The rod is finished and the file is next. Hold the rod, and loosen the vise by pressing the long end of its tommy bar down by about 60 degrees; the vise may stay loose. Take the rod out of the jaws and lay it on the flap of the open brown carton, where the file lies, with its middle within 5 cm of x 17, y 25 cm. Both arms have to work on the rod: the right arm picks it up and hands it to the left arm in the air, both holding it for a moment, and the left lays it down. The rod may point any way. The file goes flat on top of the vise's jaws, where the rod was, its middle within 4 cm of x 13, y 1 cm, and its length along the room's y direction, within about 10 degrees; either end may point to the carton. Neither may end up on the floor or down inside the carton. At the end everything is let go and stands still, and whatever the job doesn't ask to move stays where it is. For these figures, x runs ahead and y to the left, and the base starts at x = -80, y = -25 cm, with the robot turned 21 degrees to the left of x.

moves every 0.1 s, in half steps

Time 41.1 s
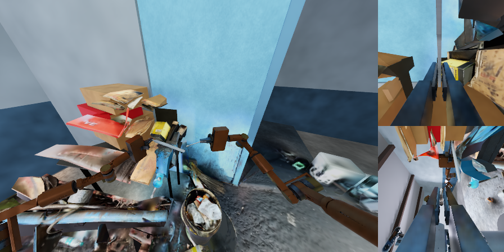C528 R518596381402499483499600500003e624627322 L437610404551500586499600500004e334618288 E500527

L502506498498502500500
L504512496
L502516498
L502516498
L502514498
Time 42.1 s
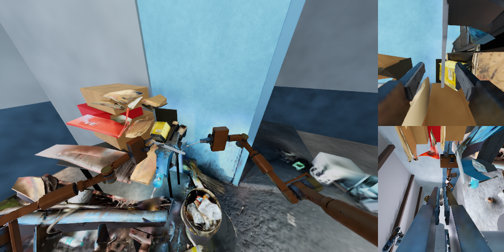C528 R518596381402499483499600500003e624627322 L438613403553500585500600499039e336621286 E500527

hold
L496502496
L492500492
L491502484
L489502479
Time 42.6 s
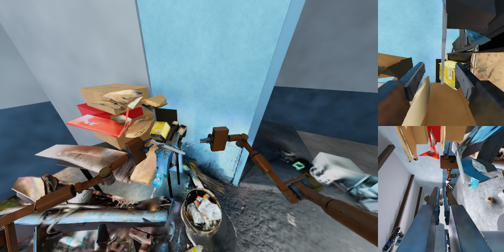C528 R518596381402499483499600500003e624627322 L437613401553500585501600499039e335621284 E500527

L485502477
L485502477
L491502478
L495500476
L501496476
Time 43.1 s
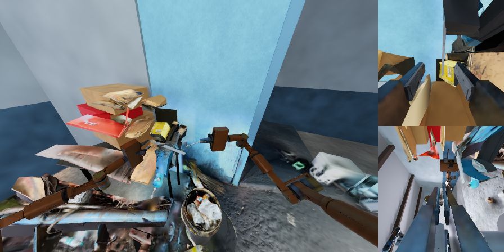C528 R518596381402499483499600500003e624627322 L435612395553500585501600499039e331620279 E500527

L505494476
L507490480496498494500
L507486486492498490500
L508482490491498484500
L508478492489498479500
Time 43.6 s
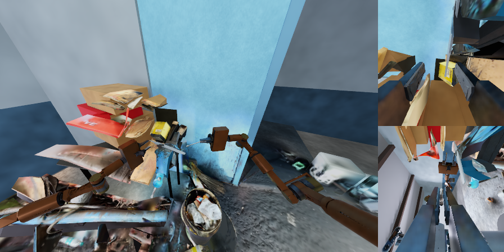C528 R518596381402499483499600500003e624627322 L436609390552500585511599493039e330620278 E500527

L508478492487498477500
L508476494487496477500
L508476494485496477500
L508476494485498477500
L508478494489498479500
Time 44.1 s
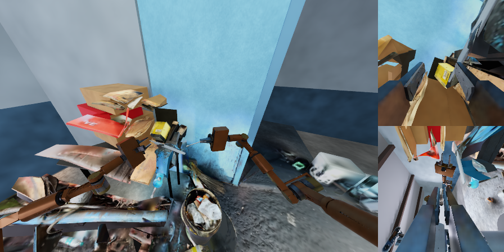C528 R518596381402499483499600500003e624627322 L438602389549501587532593481039e332621280 E500527

L506480494491498484500
L504488496492498490500
L504494500496498494500
hold
hold
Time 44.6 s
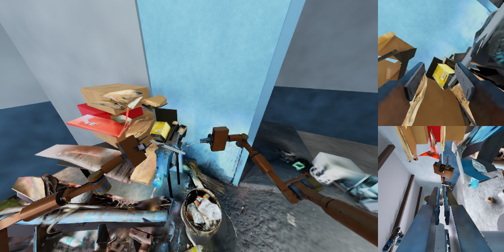C528 R518596381402499483499600500003e624627322 L439600388548501588540589477039e335622282 E500527

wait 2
L500498502498500498500e504502502
L501492512494496492500e514508509
L505484524489492483500e531514521
L511478533483492475500e545520532
L518478535475492469500e558522541
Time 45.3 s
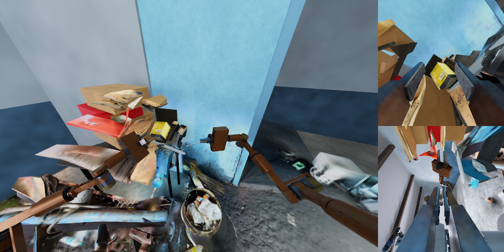C528 R518596381402499483499600500003e624627322 L440596393544504590554579470039e342625287 E500527

L533482534469492467500e572522549
L549484526466496464500e584520556
L567490513460502464500e591516558
L588492496457508468500e599512559
L605490477455514472500e603504559
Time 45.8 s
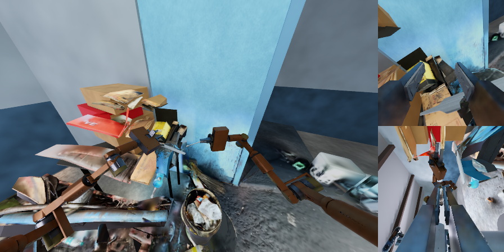C528 R518596381402499483499600500003e624627322 L457594397548523585573542447039e365630301 E500527

L620488457455522476500e606498555
L623484440459526480500e602492549
L624478424463530484500e598490543
L612476417468532489500e588484536
L596474416474532493500e577484530
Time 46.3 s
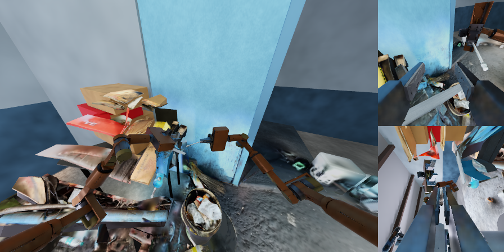C528 R518596381402499483499600500003e624627322 L488590379571541557560508420039e390627313 E500527

L576476423480528495500e563484523
L555480440486520497500e547488516
L532488465492512500500e528492509
L511496486e510498502
hold
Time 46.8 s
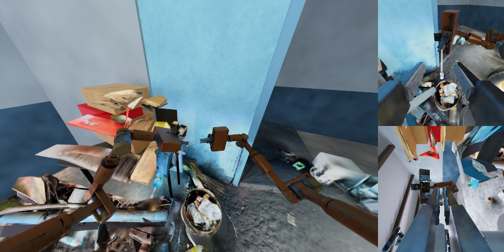C528 R518596381402499483499600500003e624627322 L498586368578544544549499413039e399625316 E500527

hold
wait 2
L504502502500500500495
L506506502500500500495
L512510505500500500495
L516514507500500500495
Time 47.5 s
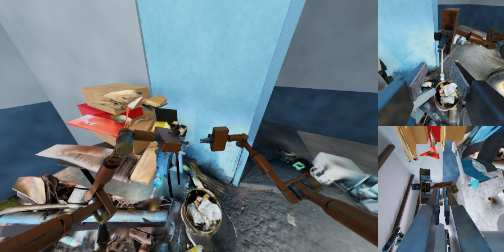C528 R518596381402499483499600500003e624627322 L499587369578544544549499413033e400625316 E500527

L518516509500500500495e490498502
L520516509500500500495e488496503
L510510504500500500495
L510510504500500500495
L514514507500500500495
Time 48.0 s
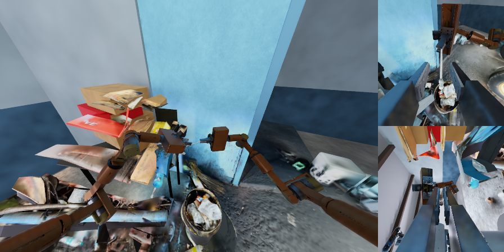C528 R518596381402499483499600500003e624627322 L503591371578544544549499413025e399625316 E500527

L510510504
L510508504e488494505
L512510507e488494507
L512512507
L508508502
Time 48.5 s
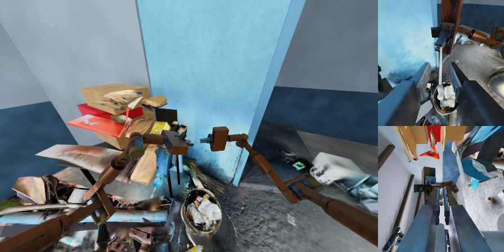C528 R518596381402499483499600500003e624627322 L506594372578545543549499413023e399625316 E500527

L506506502
L508506504
L508506504e492494506
L508506504e488492507
L508506504
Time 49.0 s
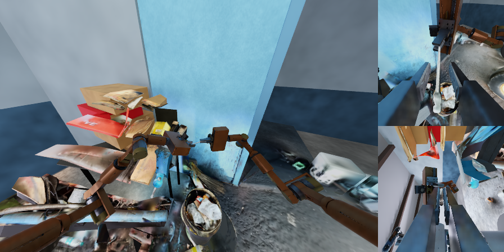C528 R518596381402499483499600500003e624627322 L508596373578545543548499413023e398624316 E500527

L506504504
L506504502
L506504502
L506504504
L506504504e492494506
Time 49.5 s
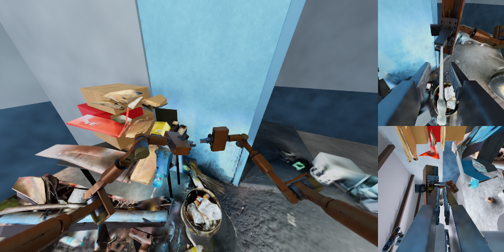C528 R518596381402499483499600500003e624627322 L510597374578545543549499413023e398624317 E500527

L506504502e492492508
L506502502
L506502502
L506504502
L506504504
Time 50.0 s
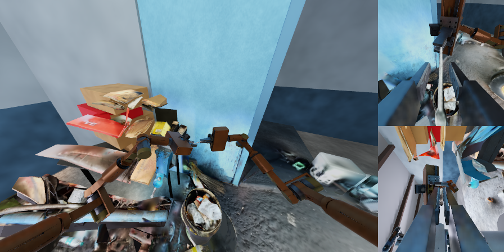C528 R518596381402499483499600500003e624627322 L511598375578545543549499413023e398623318 E500527

L504502504
hold
Le490494506
L500502500500502500495e488494505
L500502500502502500495
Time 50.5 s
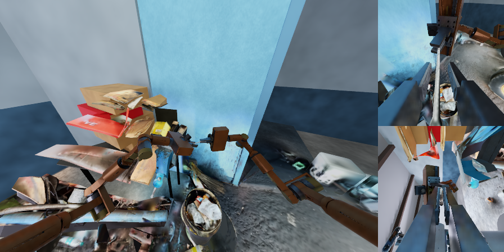C528 R518596381402499483499600500003e624627322 L512598374579545543548500412020e398622318 E500527

L500500500500500500495
L500500500500500500495
L500502500500500500495
L500502500500500500495
L500500500500500500495
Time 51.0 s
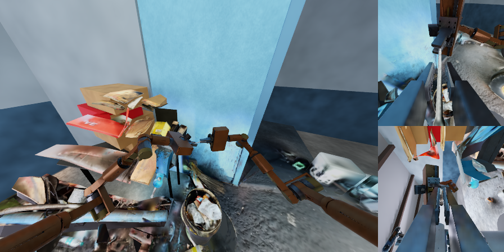C528 R518596381402499483499600500003e624627322 L512598375579544543548500412012e398622318 E500527

L500500500500500500495
L500500500500500500495
L500500500500500500495
hold
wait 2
L500502500500500500508
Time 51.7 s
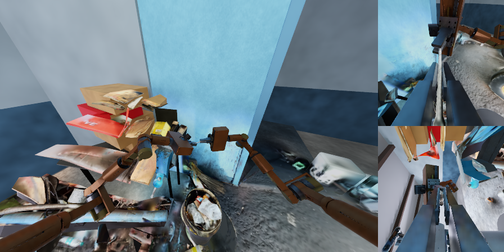C528 R518596381401499483499600500003e624627322 L512598375579544543548500412004e398622318 E500527

hold
hold
hold
hold
R500500500500500498527
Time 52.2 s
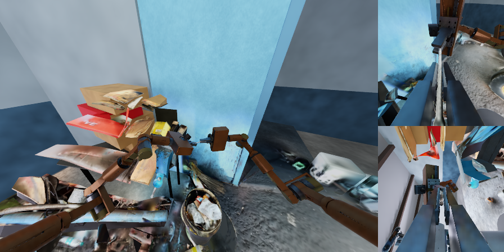C528 R518596381402499483499600500011e624627322 L512598375579544543548500412004e398622318 E500527

R500500500500500500527
R500500500500500500511
R500500500
R504500502
R506500502 L500500500
R512500505 L494498498
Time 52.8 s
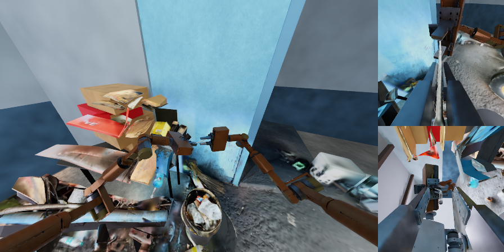C528 R519597381402500483500600500030e624627322 L512597375579544543548500412004e397622318 E500527

R518500509 L490494496
R522500511 L484494493
R526500511 L480494493500498500500
R524498509 L478494501500492500500
R520494509 L478496509500490500500
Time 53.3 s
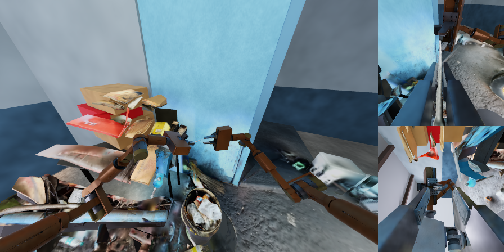C528 R525597383402500482500600499030e627625323 L508595374577544546551500414004e395623318 E500527

R516490507 L477496513500488500500
R512486505 L475498515498486500500
R506490502 L475498513498486500500
R502494500 L477496513500486500500
L477496515500486500500
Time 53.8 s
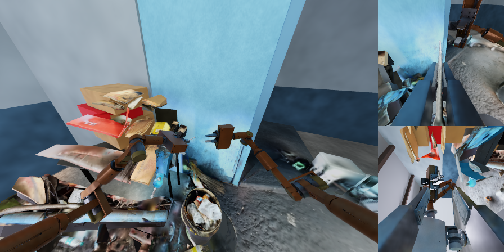C528 R527594384402500483500600500030e628624324 L501594378571544555562500421004e395624317 E500527

Re490502500 L477498515500486500500
Re488504499 L477498513500488500500
L477498513500488500500
L475498515500486500500
L477496515500486500500
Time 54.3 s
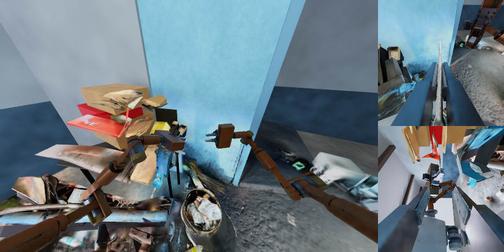C528 R527593384402500483500600500030e627624324 L495594382564544563570500429004e396625316 E500527

L477496515500486500500
L475498513500486500500
L477498513498486500500
L477496513498486500500
L477496513500486500500
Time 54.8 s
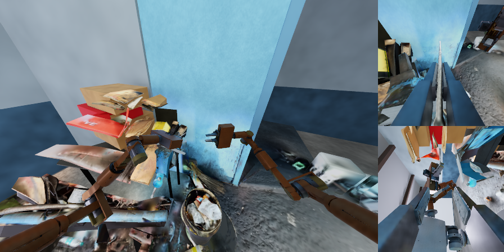C528 R527593384402500483500600500030e627624324 L488593386554545571580499440004e397625316 E500527

L477496515500488500500
L477498515500488500500
L475498515500486500500
L477496513500486500500
L477496513500486500500e498490510
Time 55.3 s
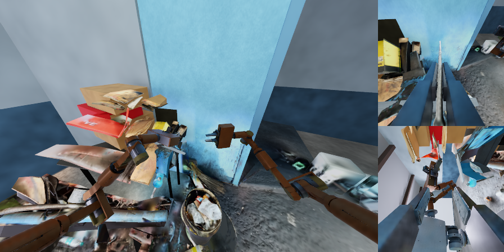C528 R527593384402500483500600500030e627624324 L482592389545545577586499450004e398625316 E500527

L477496515500486500500e498490510
L475496515500486502500
L475498513498484500500
L477496513500482500500
L477496513500482500500
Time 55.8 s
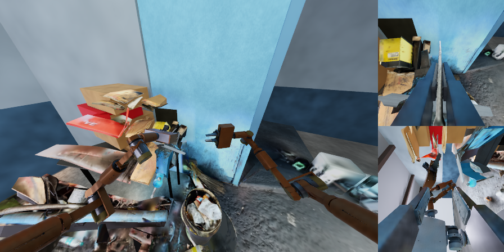C528 R527593384402500483500600500030e627624324 L475591393533545583593499464004e399623317 E500527

L477496515500482500500
L475498515500482500500
L475498513500482500500e501486514
L477496513500482500500e501482516
L477494513500482500500
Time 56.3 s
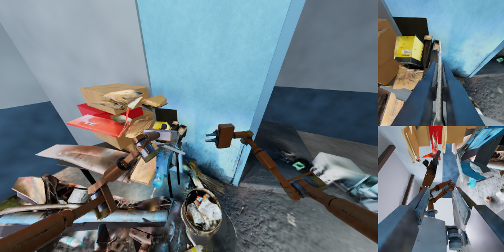C528 R527593384402500483500600500030e627625324 L469590397517545587598499481004e402620320 E500527

L475496513500480500500
Re490504500 L475498515500480500500
Re490504500 L477498513498482500500
L477496513498482500500e499480518
L477496513500482500500e497478520
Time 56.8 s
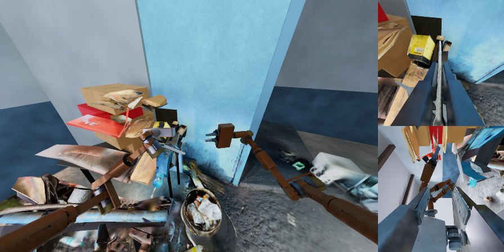C528 R527593384402500482500600501030e626625324 L463590400502546589600498499004e405617323 E500527

L475496515500482502500
L475498513500482500500
L477496513500482500500
L477496513500482500500
L475496513500482500500e501478516
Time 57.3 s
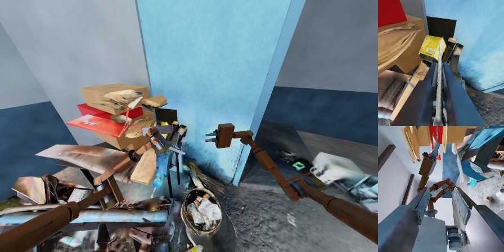C528 R527593384402500483500600501030e626625324 L456589404487546588599499515004e406614325 E500527

L475496513500482500500e499476518
L477494513500482500500
L475496513500480500500
L477498513500480500500
L477496513500482500500
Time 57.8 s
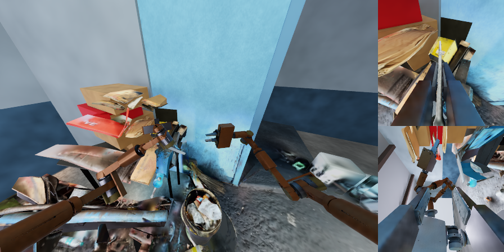C528 R527593384402500483500600500030e626625324 L449588408470547583594499535004e409609329 E500527

L475496513500482500500e501476516
L475496513498482500500e501474518
L477496513498482500500
L475496513500482500500
L475496513500482500500
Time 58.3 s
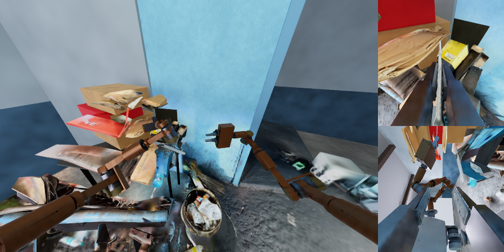C528 R527593384402500483500600500030e626625324 L442588411456547576586499550004e410603332 E500527

L477496513500482500500
L477496513500480500500
L475496513500482500500e501474514
L477498513500486502500e495474516
L477498513500490502500
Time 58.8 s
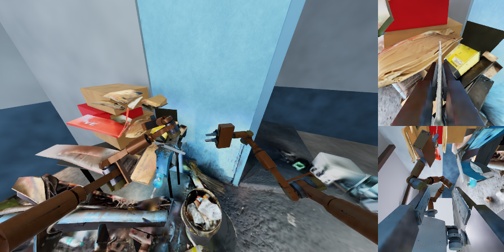C528 R527593384402500483500600500030e626625324 L437587415445547569578499562004e412598335 E500527

L475498513500492500500
L475500515500492500500
L479500513500494500500
Re490502500 L488500507
Re490504500 L488502507500496500500
